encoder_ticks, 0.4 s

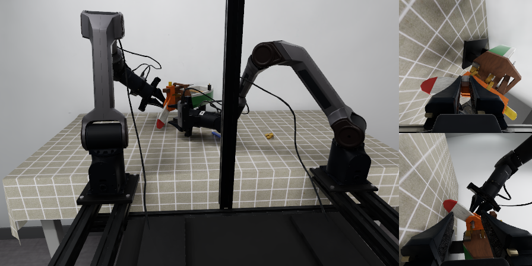R joints 51 135 -63 -2 -65 -86, 344 154 89, 59 80 -3, 6 -1 100, 55. L joints 8 114 -72 -65 57 5, 428 188 104, 29 -69 -66, 56 -44 70, 15. Camera -560 126 375, 92 -8 -37, -8 -100 0
2629,3583,1327,2030,1305,1070,55,2143,3347,1234,1310,2692,2101,15

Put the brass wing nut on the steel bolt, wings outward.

2610,3478,1417,2031,1400,1251,55,2142,3344,1240,1306,2675,2099,0
